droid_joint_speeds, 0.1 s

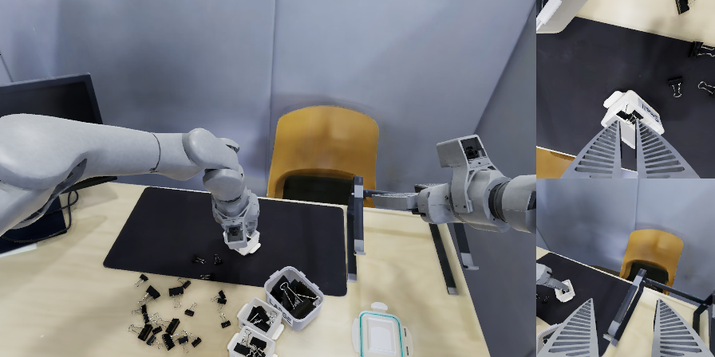R joints -49 -73 -14 -123 113 -64 -32, 595 -211 290, 70 32 -64, 42 -91 0, 88. L joints -18 24 130 -74 15 -18 -39, 670 109 51, 37 -6 -93, -17 98 -13, 21. Camera 20 12 800, 76 5 -65, 9 -100 3

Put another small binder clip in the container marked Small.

[0.00, 0.00, 0.00, 0.00, 0.00, 0.00, 0.00, 0.25, -0.11, 0.06, -0.03, -0.10, -0.04, 0.01, -0.09, 0.82]
